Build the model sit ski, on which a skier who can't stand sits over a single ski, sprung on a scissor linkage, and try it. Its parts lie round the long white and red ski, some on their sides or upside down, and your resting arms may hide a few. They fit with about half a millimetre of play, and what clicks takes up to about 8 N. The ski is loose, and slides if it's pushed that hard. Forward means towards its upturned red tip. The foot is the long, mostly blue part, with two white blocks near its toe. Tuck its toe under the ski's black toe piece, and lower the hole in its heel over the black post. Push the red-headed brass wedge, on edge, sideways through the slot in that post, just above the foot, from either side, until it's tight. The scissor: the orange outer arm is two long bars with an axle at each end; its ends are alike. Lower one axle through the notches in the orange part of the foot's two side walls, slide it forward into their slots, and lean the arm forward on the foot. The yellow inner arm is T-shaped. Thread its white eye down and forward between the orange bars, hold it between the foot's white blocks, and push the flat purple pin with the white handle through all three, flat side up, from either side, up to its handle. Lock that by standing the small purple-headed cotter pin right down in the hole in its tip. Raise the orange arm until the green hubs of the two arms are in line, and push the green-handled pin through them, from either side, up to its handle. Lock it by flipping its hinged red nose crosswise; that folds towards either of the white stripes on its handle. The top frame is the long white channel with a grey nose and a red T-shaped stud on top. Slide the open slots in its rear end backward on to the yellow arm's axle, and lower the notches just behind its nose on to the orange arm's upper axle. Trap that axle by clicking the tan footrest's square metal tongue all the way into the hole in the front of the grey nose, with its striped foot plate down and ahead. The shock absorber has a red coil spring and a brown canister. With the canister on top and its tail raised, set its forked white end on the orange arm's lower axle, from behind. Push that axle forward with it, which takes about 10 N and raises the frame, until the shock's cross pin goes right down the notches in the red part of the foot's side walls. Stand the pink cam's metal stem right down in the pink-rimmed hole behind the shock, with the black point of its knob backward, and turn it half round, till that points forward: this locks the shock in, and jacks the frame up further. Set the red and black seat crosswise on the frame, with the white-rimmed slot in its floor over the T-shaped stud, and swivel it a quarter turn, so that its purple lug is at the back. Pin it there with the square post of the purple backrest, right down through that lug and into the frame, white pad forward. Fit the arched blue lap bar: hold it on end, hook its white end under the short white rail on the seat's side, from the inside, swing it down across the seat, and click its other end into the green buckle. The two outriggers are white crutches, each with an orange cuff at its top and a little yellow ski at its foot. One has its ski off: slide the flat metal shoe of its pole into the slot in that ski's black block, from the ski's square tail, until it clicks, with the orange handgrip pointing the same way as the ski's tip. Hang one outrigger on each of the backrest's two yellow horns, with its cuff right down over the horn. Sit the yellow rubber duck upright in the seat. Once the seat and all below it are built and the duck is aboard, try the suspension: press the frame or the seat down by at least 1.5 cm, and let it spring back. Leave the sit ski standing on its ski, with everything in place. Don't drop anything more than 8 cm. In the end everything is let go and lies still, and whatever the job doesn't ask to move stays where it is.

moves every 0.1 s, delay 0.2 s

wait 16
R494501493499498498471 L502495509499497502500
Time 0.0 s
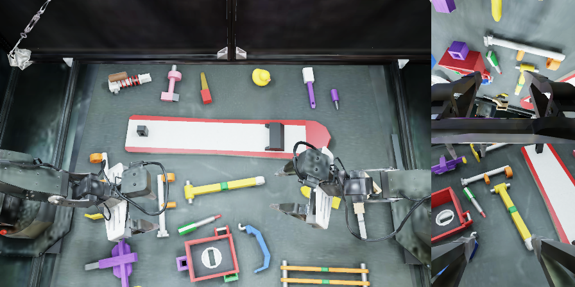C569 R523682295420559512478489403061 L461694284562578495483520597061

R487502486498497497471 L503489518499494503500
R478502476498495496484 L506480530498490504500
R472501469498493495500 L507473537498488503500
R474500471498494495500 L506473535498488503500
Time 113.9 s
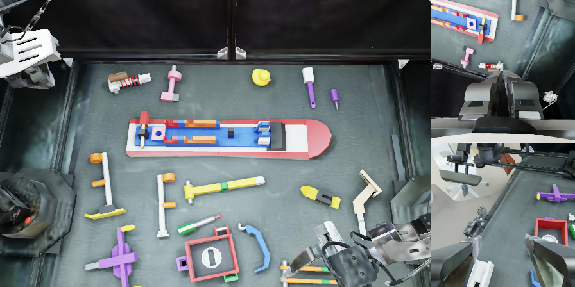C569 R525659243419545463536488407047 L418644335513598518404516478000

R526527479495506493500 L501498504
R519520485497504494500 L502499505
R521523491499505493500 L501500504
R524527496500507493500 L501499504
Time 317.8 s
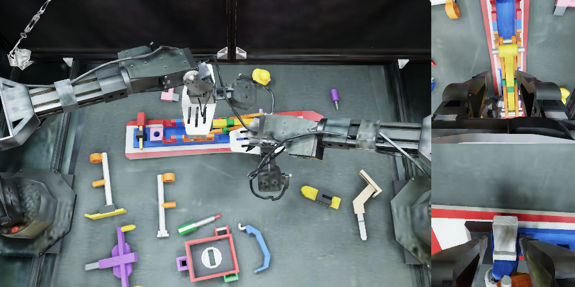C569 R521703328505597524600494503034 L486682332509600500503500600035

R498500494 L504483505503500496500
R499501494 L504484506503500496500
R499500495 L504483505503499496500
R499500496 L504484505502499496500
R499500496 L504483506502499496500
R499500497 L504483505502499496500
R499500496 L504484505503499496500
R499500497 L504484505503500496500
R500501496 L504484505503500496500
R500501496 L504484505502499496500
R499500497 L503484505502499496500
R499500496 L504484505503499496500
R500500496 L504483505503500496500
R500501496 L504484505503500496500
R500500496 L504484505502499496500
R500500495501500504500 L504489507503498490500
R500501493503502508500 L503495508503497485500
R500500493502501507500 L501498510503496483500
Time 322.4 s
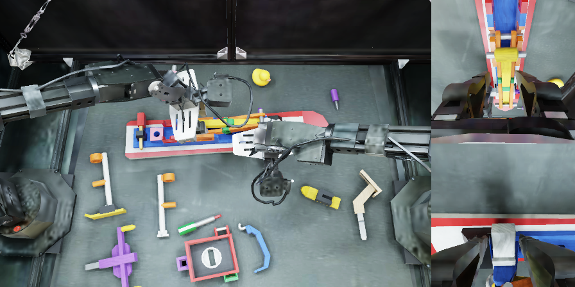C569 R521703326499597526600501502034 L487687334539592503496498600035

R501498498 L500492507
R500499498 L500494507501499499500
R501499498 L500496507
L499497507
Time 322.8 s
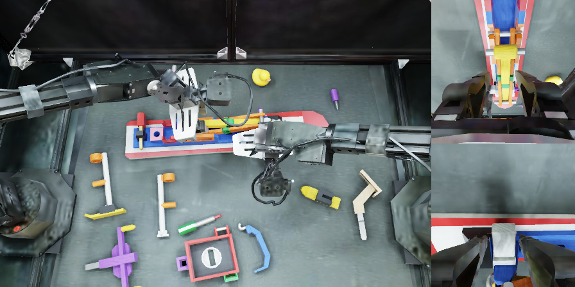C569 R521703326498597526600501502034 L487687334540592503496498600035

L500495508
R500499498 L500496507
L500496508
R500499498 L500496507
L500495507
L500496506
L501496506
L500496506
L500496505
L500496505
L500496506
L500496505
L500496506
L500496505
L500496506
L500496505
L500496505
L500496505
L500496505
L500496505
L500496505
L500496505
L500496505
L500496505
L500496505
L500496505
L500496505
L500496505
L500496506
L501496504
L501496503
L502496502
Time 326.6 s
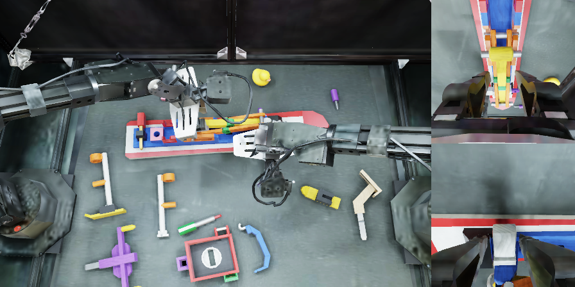C569 R521703326498597526600501502034 L488689336540592504495498600035

L507505501
L507503500
L507502499
L507502499
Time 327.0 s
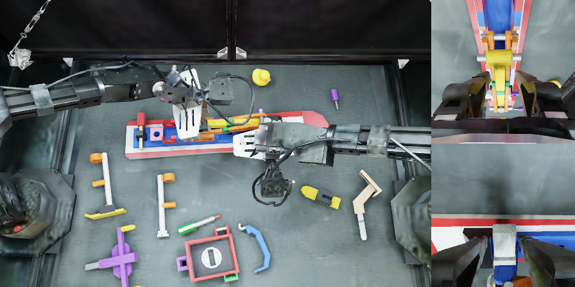C569 R521703326498597526600501502034 L489692336540592504495498600035

L506501499
L505499499
L505497498
L505497498
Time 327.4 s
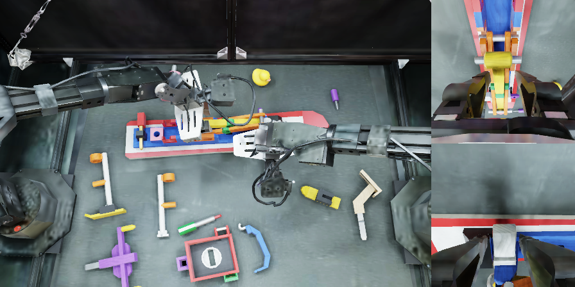C569 R521703326498597526600501502034 L489693336540592505494498600035

L505498497
L505497498
L505497498
L505496498
L505496498
L505496498
L505496498
L505496498
L504498499
L503497499
L501498500
hold
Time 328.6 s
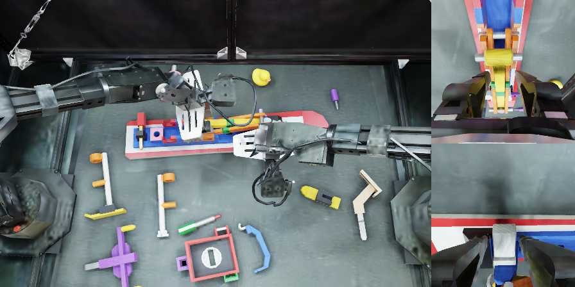C569 R521703326498597526600501503034 L490693336541591505495497600035

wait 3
R500500500500500500467 L501499500500499500464
R500500500500500500467 L501499500500499500464
R501501500500500499478 L501499500500500500479
R500500500500500499478 L500499502500500500486
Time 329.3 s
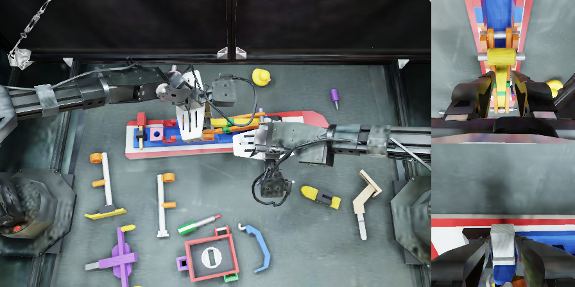C569 R521703326498596526600501502023 L490693335540591504495497600015

R501501500500500499478 L500500503500499500486
L500500502500499500486
L500500503
hold
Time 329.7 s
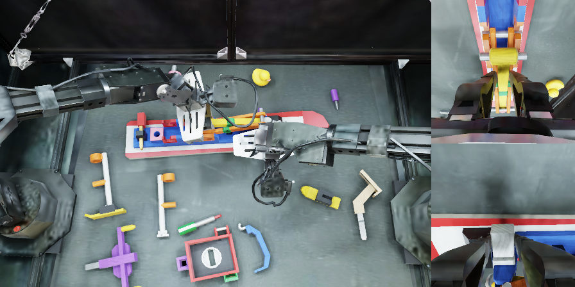C569 R521703326499596526600501502023 L491693336540591504495497600015

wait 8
L499499502
hold
R500500496
R500500493
R500500490
R500501487
R501501486
R500500485
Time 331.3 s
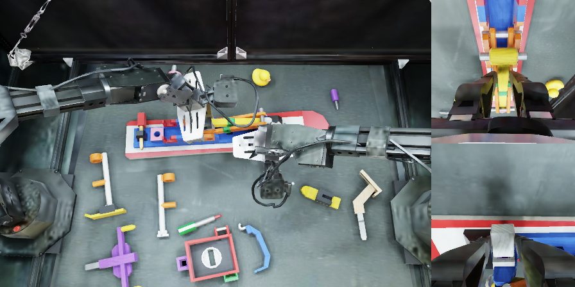C569 R521703324500596527600500502023 L491693336540591504495498600015

R500500483
R501500483
R501500483
R500500483
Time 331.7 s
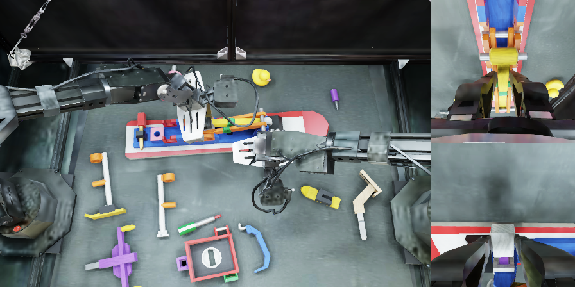C569 R521703322500596527600500502023 L491693336540591504495498600015

R500500480
R501499478
R501500478
R501500480
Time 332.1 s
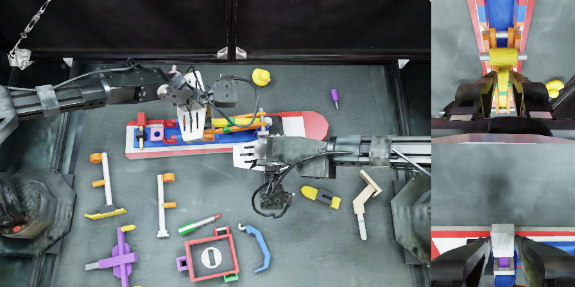C569 R521703319500596527600500502023 L491693336540591504495498600015

R501500484
R501499486
R500498487
R500498487
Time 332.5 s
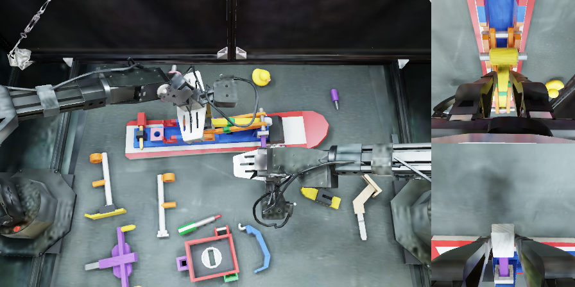C569 R521703315500596527600499502023 L490693336540591504495498600015

R500498488
R500499488
R500498488
R500499488
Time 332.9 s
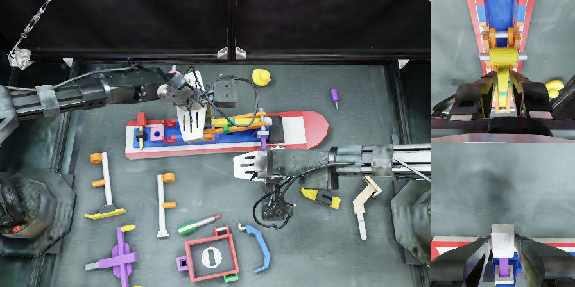C569 R521703314500596527600499502023 L490693336540591504495498600015

R501498489
R500498490
R501498490
R500498490
R500499490
R500499491
R500498491
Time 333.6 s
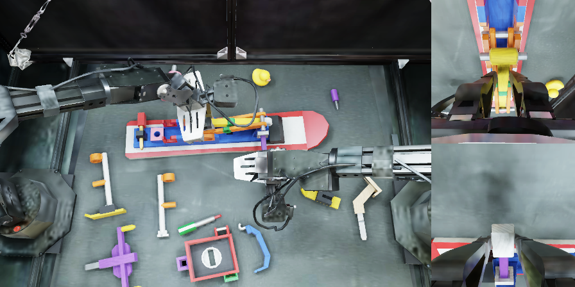C569 R521703313500596527600499502023 L490693336540591504495498600015

R500498491
R500498492
R500498492
R500498492
R500498492
R500499493
hold
R499499503
R499499503
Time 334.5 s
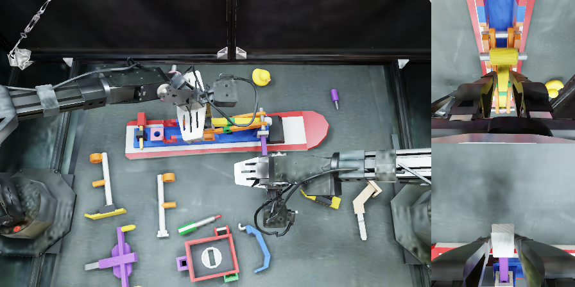C569 R522703311500597526600500503023 L490693336540591504494498600015

R500499503
R500499503
R500499504
R500500503
R500499503
R500499504
R499499503
R500499504 L500498500500500503490
R500499504 L500495499500501507490
R500499503 L500495498499501510490
R500499503 L501497498499501512490
R500500503 L502498498499500512490
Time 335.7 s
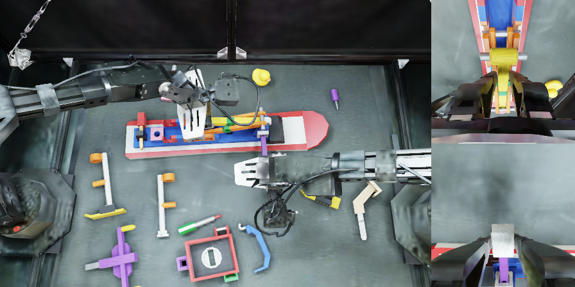C569 R522703311499597526600500503023 L490690336535594504495498600015

R499499503 L501500498499501513490
R499499503 L501501498499500513490
R499499503 L501502498499500513490
R499499503 L501503498499500513490
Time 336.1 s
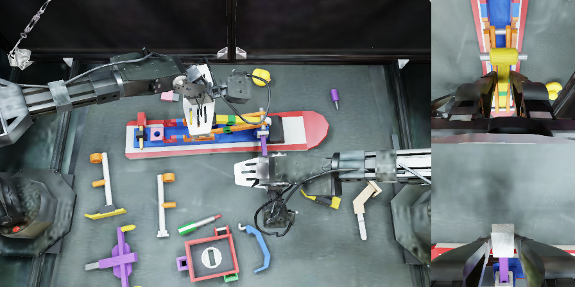C569 R522703311499597526600500503023 L491687336523597504495497600015

R499499503 L501503498499500512490
R499500503 L501504498499500511490
R499499503 L501503497499500511490
R499500503 L500505497499500508490
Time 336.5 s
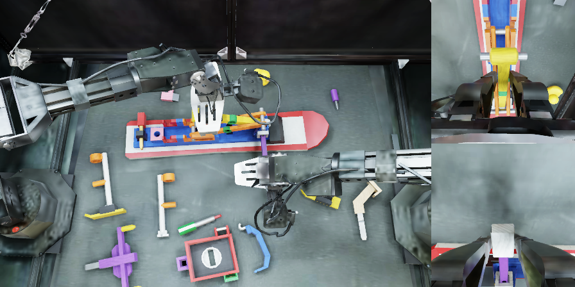C569 R522703311499597526600500503023 L492686336511599503496498600015

R500499503 L499505497500500505490
R500499503 L499506498
R500499503 L499506497
R500499503 L498507497
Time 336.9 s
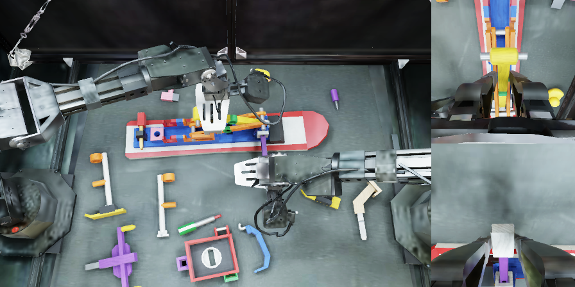C569 R522703310499597526600500503023 L492686336506600503496498600015

R500499503 L499507497
R500500503 L499506497
R500500503 L499506497
R500499503 L499507497
R500499503 L499507497
R500500503 L500504497
R500500503 L500502497
R500499503 L500502497
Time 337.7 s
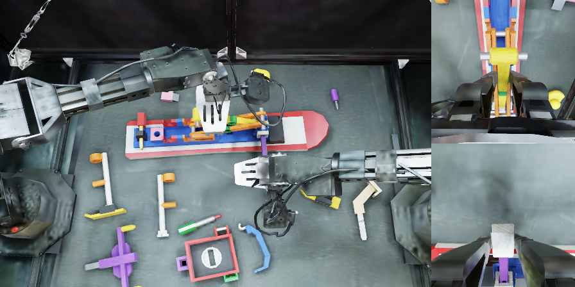C569 R522703310499597526600500503023 L492687336505600503495497600015

R500499503 L500502498
R500499503 L500502498
R500500503 L500503498
R500499502 L499502498
R500499502 L500503498
R500499502 L500502498
R500499502 L500503498
R500499502 L500502498
L500502498
L500502499
L500501498
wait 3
